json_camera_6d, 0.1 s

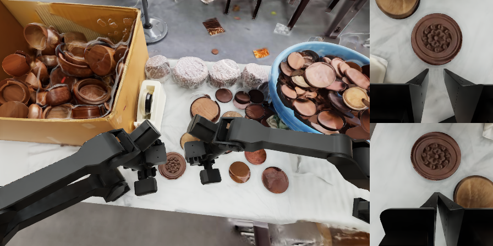R 35 127 637, -42 46 78, -16 -88 44, 0. L -105 144 621, 29 37 88, 18 88 -43, 24. Camera 657, 1 -44 -90
{"right": {"position": [0.035, 0.127, 0.637], "rotation": [-0.893, -0.057, -0.446, -0.162, -0.885, 0.437], "gripper": 0.000}, "left": {"position": [-0.105, 0.144, 0.621], "rotation": [0.940, -0.284, -0.188, 0.180, 0.883, -0.433], "gripper": 0.024}}

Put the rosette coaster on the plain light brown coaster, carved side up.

{"right": {"position": [0.033, 0.129, 0.638], "rotation": [-0.894, -0.058, -0.445, -0.160, -0.885, 0.437], "gripper": 0.000}, "left": {"position": [-0.107, 0.146, 0.622], "rotation": [0.941, -0.286, -0.181, 0.184, 0.881, -0.437], "gripper": 0.024}}
